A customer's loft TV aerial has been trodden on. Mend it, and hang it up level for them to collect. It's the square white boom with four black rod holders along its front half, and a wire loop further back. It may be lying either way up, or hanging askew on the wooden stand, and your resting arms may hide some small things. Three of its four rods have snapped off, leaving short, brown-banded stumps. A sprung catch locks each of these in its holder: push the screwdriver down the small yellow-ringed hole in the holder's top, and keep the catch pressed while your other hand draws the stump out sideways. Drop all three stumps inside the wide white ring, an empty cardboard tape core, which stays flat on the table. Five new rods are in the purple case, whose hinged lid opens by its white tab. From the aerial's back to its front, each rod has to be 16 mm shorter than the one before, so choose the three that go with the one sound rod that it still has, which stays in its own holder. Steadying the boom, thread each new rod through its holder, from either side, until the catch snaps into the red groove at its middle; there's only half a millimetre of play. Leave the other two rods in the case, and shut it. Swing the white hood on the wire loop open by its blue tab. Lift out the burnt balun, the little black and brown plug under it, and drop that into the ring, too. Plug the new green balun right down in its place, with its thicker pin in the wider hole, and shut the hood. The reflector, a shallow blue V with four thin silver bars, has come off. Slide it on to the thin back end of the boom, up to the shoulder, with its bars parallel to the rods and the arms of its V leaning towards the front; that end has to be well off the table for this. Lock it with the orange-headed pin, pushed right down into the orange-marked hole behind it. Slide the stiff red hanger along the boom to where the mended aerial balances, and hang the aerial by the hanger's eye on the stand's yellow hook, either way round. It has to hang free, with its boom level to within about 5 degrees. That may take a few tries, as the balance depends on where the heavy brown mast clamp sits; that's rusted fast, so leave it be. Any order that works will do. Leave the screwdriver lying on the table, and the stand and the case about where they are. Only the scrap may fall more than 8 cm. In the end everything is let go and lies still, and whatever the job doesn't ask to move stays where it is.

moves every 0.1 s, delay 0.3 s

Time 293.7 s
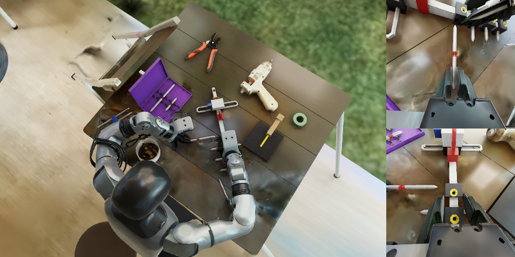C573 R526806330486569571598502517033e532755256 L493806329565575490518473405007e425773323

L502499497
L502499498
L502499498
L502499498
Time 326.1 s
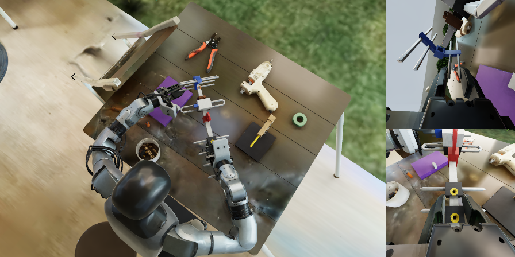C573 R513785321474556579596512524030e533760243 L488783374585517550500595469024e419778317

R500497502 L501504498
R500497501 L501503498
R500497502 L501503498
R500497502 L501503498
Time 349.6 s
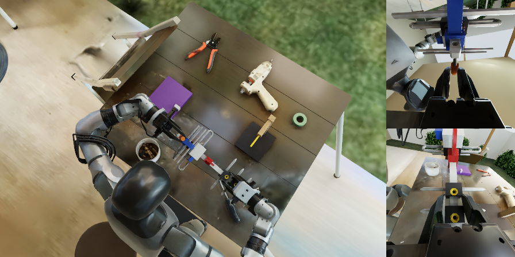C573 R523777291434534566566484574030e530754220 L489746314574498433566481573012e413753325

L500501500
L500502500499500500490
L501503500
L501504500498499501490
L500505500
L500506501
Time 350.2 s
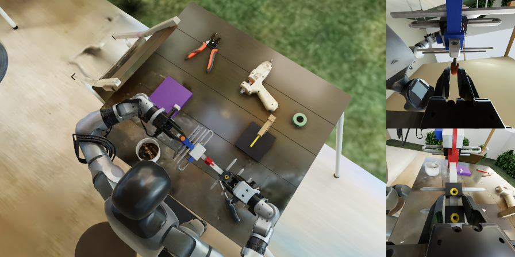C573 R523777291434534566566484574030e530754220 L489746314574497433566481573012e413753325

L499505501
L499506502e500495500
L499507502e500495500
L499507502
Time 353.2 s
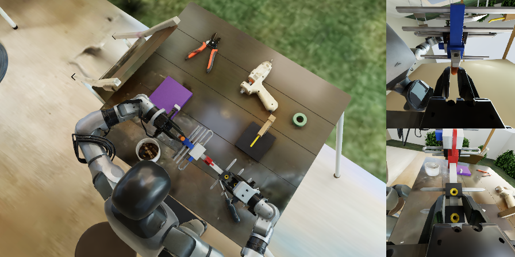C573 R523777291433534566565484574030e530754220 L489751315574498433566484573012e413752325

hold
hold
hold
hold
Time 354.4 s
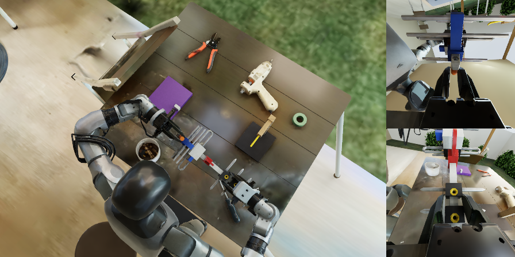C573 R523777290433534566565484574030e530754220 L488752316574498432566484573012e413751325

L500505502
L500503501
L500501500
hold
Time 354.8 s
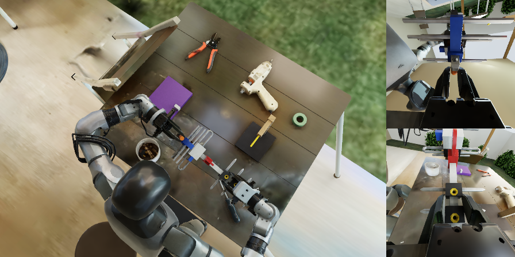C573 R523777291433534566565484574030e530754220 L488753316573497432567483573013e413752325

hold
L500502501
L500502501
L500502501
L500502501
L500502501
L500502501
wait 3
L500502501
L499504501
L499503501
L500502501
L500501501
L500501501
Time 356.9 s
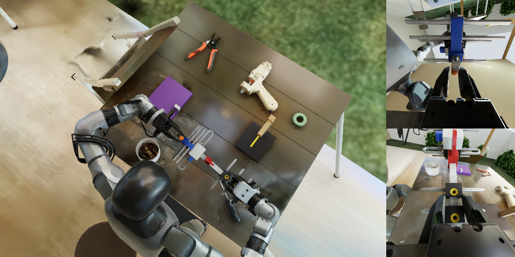C573 R524777291434534567566484574030e530754220 L488754317574499433566484574021e413752325

L501499499
L501498498
hold
hold
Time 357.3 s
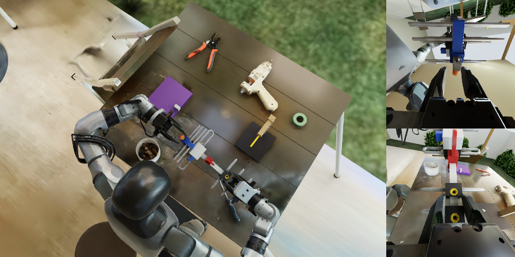C573 R524777291434534567566484573030e530754220 L488754317574499433566484574028e413752325

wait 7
L491500508
L482501515
L478502521500494500500
L479502523500489500500
L481502522500485499500
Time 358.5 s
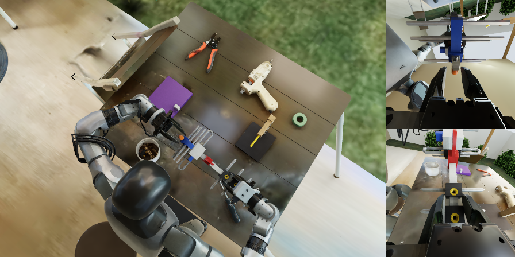C573 R523777291434534566566484574030e530754220 L486754318574498433566483573028e412752325

L484502522500482499500
R512500501496504498490 L485502522501480498500
R524500502492508496490 L485502521501480498500
R534502502489511495490 L490501513500488498500
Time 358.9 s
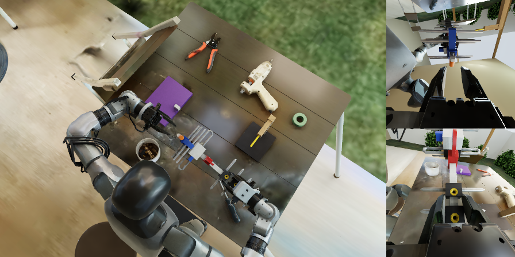C573 R523777291434534566566484574030e530754220 L479757326583499444555485582028e407749322

R537503501488512495490 L496500505500495499500
R537504500488512495490
R538504499488513494490
R526504498491509496490
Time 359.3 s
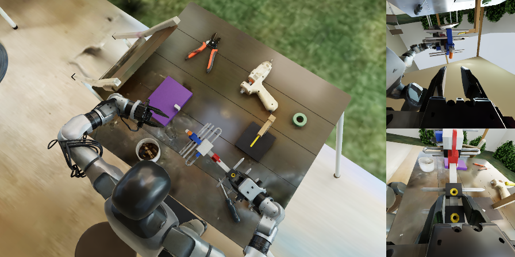C573 R530777292440542568570486570030e531752222 L475757332592498462538483591028e403745318

R524503498492508496490
R523502498492507497490
R525501499493509496490
R518502498494507498490
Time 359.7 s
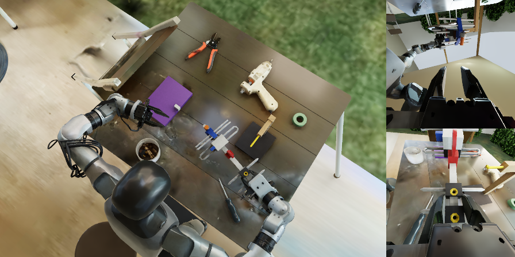C573 R540778292450553569577490563030e532749224 L475757332593498462537483591028e403745318

R514502498495505498490
R514500499496505498490
R514501499496505498490
R513501498496505498490e501492504
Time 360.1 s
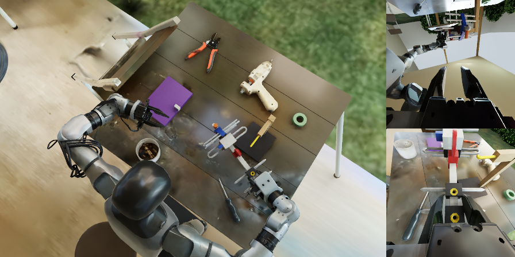C573 R547778292457559568580491559030e533748227 L475757332593498462537483591028e403744318

R513500499496505498490e501492504
R511500498497504499490
R510500499498504499490
R508500498498503500490
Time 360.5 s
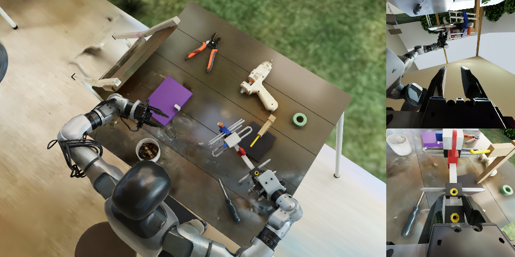C573 R550778292460563567582492557030e534748228 L475757332593498462537483591028e403744318

R506500498498503499490
R505499499
R505499499
R505498498
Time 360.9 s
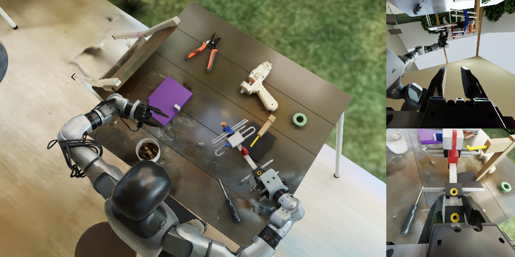C573 R551778292462564566583492555030e534747229 L475757332593498462537483591028e403744318

R505498499
R505498499
R505498499
R504497499
R504497499
R504498499
R505497499
R505497499
R505497498
R505498498
R504498498e500499500
R505498498e500499500
R505497499e500499500
R504497499e500499500
R504497499
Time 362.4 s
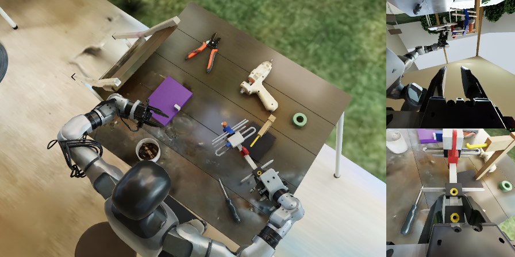C573 R552779292463565566584493555030e534747229 L475757332593498462537483591028e403744318

R504497499
R504497499
R504498499
R504498499
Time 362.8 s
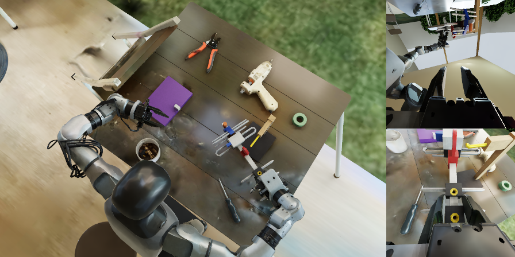C573 R552779292463565566584492554030e534747229 L475757332593498462537483591028e403744318

R504497499
R504497499
R504497499
R504497499
R504497499
R504498499
R503498499
R502499500
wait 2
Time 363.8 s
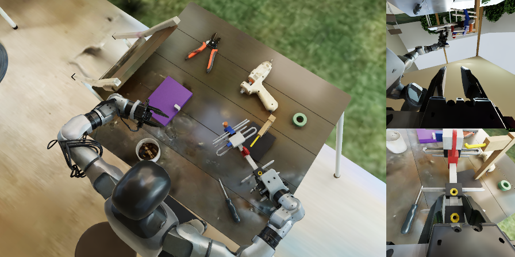C573 R552778292463565566584492554030e534747229 L475757332593498462537483591028e403744318

hold
R503499502
R504500503501500500490
R505501504
R505503504
R505503504501499500490
R504503504
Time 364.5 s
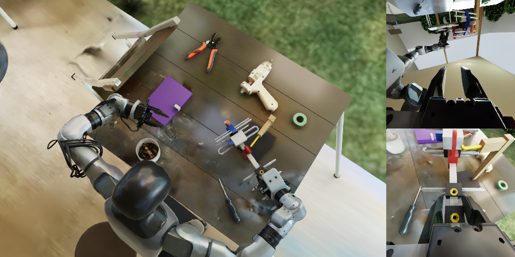C573 R554778293464565567584492553030e534747230 L475757332593498462537483591028e403744318

R502503502
R501502501
R499502500
R499502500
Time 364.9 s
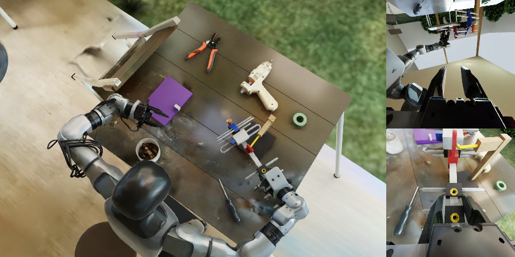C573 R555778294464564568584491553030e535748233 L475757332593498462537483591028e403744318

R499501501
R499501501
R499501500
R499502500
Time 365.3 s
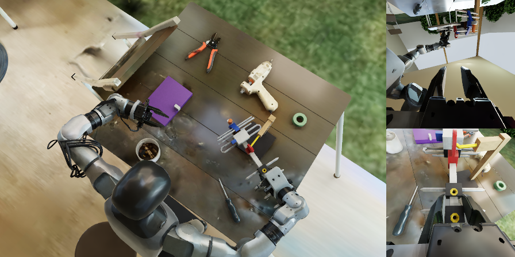C573 R556778294464564568584491553030e535748233 L475757332593498462537483591028e403744318

R499501500
R499501500
R499502500
R498502501
R498502501
R498502501
R498502500
R498502500
R498502500
R499502501499500501490
R499502501
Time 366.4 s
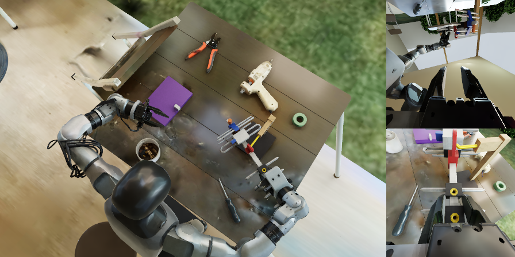C573 R556778295464564568584491554030e535748234 L475757332593498462537483591028e403744318

R501502502
R502503503
R503503504
R503504504
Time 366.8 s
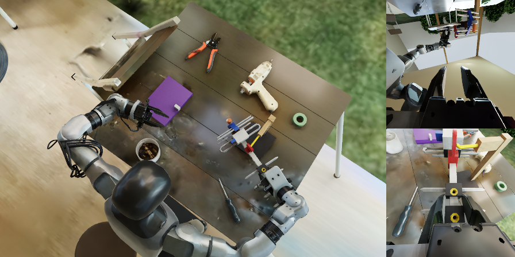C573 R555779295463564568584491554030e535749234 L475757332593498462537483591028e403744318

R503504504
R503504504e501496509
R503503504e501495509
R503504504
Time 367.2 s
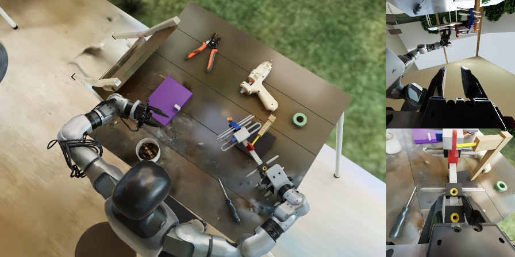C573 R556779296463564567584492554030e535749237 L475757332593498462537483591028e403744318

R504505503
R502505503
R501505502
R501507501
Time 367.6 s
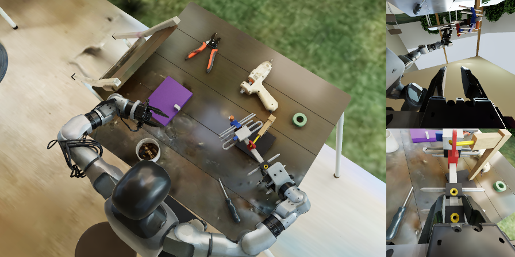C573 R558780298464564567584492553030e536748239 L475757332593498462537483591028e403744318

R500505501
R500503500
R499502499
R499502499
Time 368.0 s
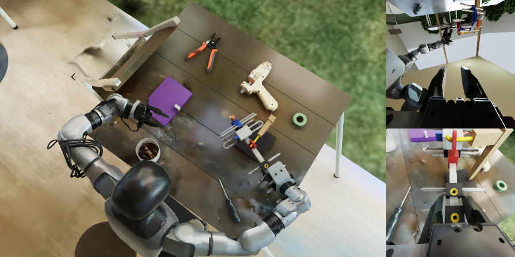C573 R559782299463564568584492553030e535749241 L475757332593498462537483591028e403744318

R499502499
R499502499
R499502499
R499502499
R499502499
R499502499
R499502499
R499502499
R499502499
R499502499499499500515
R499502500499499500515
R499502500499499500512
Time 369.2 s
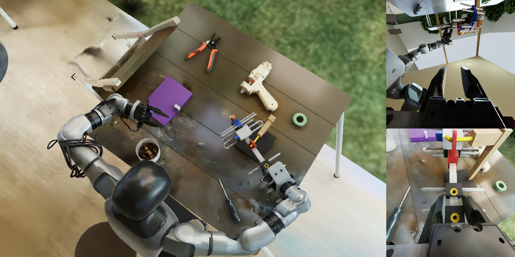C573 R559782299464564568584491553030e535749242 L475757332593498462537483591028e403744318

R500505498
R500505498
R499505498
R499505498
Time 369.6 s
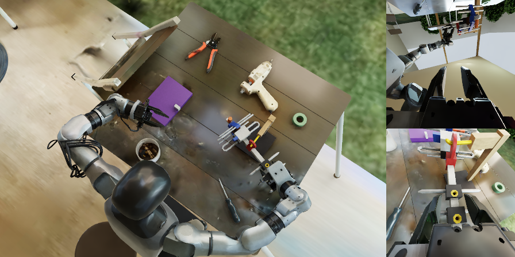C573 R559781299464564568584490554043e535749242 L475757332593498462537483591028e403744318

R499505498
R500506497
R500506497498501501519
R500506497498501501519
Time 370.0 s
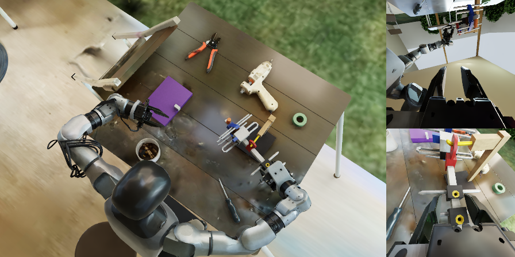C573 R558781300463563568583490555043e535749242 L475757332593498462537483591028e403744318

R500505497498501501510
R501504497
R501504497
R501505498
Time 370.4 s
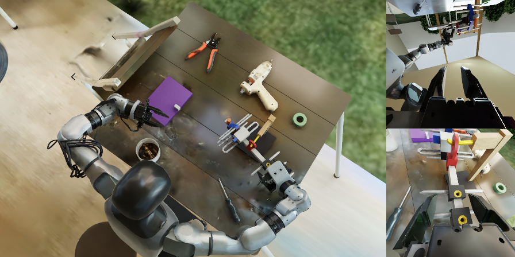C573 R558781299463564568583490555061e535749242 L475757332593498462537483591028e403744318

R501505498
R501504498
R501504498
R501494495
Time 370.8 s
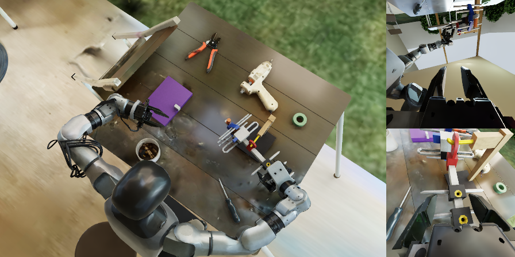C573 R558781299463564568583491555062e535749242 L475757332593498462537483591028e403744318

R501485493
R498478492
R496476492
R485476487502505501500
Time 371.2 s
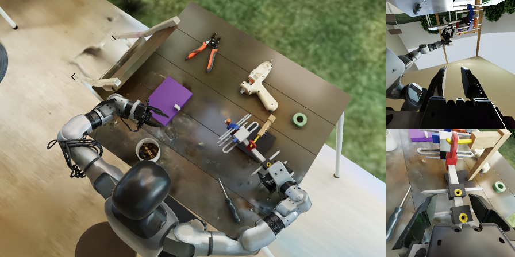C573 R559780298464564568584491554062e535748241 L475757332593498462537483591028e403744318

R475476482504509501500
R470481487505508501500
R473484499506503502500
R482488501505503501500
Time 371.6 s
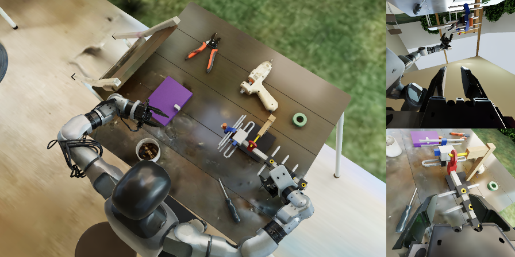C573 R558772293468565569586490549062e535743233 L475757332593498462537483591028e403744318

R490491498504503500500
R492492498503503500500
R494493498503502500500
R495494497502503500500
